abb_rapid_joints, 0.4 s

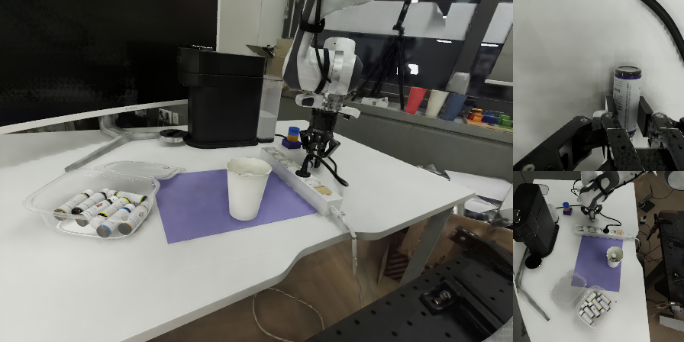R joints -10 51 -17 -96 23 143 -143, 599 -296 16, 0 -1 -100, -97 -23 0, 25. Camera 44 253 321, 77 -48 -43, -48 -87 11
MoveAbsJ [-10.4,50.8,-16.7,-95.5,22.9,142.6,-143.2], vmax, fine, tool0;
g_MoveTo 24.6;

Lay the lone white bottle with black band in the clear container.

MoveAbsJ [-10.4,50.6,-16.9,-95.5,22.7,141.9,-143.4], vmax, fine, tool0;
g_MoveTo 0.0;
